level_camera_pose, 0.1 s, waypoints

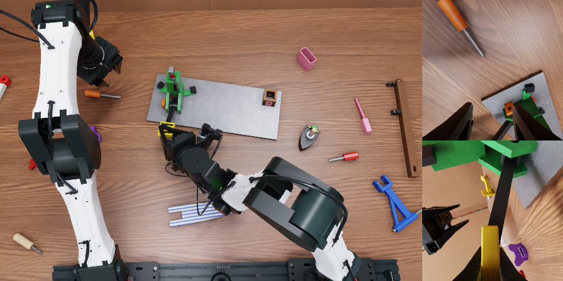R -113 829 311, -62 23 75, -4 95 -32, 11. L -245 785 438, 16 99 5, 59 -14 79, 35. Camera 912, 0 95 33, 100 0 0
R472707328438523575496595468011 L439696359516599505559486579035

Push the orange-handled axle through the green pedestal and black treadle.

R472707328438523575496595468000 L446684359508599513577485562036
